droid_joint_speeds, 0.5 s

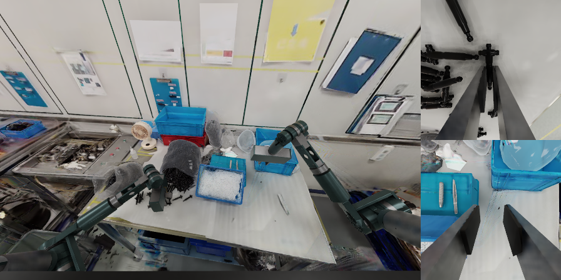R joints -51 72 61 -102 19 106 40, 603 -267 198, 42 -7 -90, -16 -99 0, 29. L joints -108 -79 140 -98 -20 100 34, 482 250 12, 1 0 -100, -100 -9 -1, 7. Torso joints 280. Base. Camera 105 -2 755, 77 1 -63, 0 -100 -1

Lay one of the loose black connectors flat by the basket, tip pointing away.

[0.00, 0.00, 0.00, 0.00, 0.00, 0.00, 0.00, 0.63, -0.08, -0.01, -0.03, -0.17, -0.07, 0.23, -0.04, 1.00, 0.000, 0.000, 0.000, 0.000]
